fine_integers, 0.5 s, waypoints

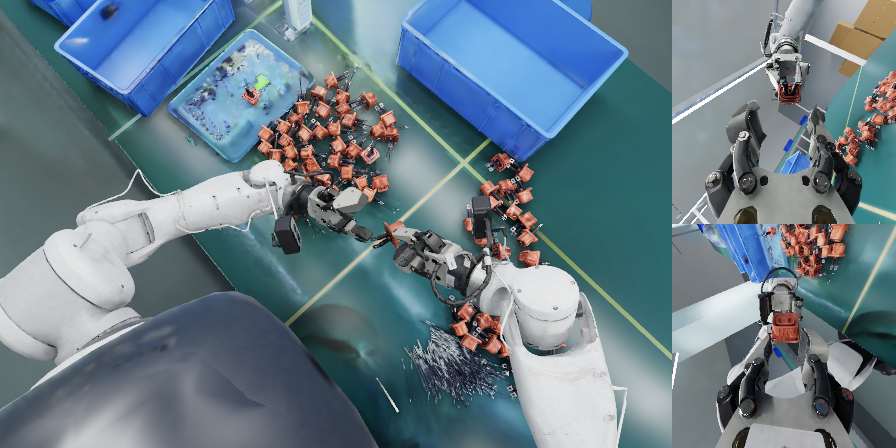R 390 30 319, -15 83 -53, -14 -55 -82, 37. L 374 104 285, 24 -84 49, -19 -54 -82, 61. Camera 203 -10 1034, 17 19 -97, 74 -68 0
38972,3042,31929,-21389,657,2481,3676,37419,10390,28464,4758,-14851,26752,6125

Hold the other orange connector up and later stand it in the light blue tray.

38669,3145,32614,-21170,1143,2544,0,37514,8914,29250,4441,-14999,26680,6174
